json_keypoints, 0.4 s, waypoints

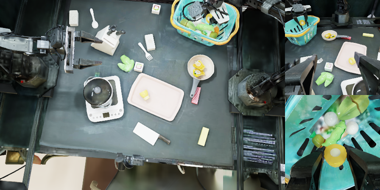R 282 -258 111, 0 0 -100, 90 44 0, 34. L 43 154 237, 9 -97 -21, -100 -9 -1, 71. Camera -247 -15 953, 21 1 -98, 9 -100 1
{"right": {"points": [281.6, -258.9, 230.8, 257.7, -270.3, 110.7, 306.0, -246.6, 110.9]}, "left": {"points": [31.5, 270.8, 262.0, -2.4, 149.7, 236.5, 88.0, 158.2, 237.7]}}

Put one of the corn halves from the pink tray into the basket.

{"right": {"points": [283.0, -261.9, 216.8, 273.2, -266.7, 96.8, 291.3, -258.1, 96.7]}, "left": {"points": [31.6, 270.8, 262.2, -2.2, 149.6, 236.8, 88.2, 158.2, 238.0]}}
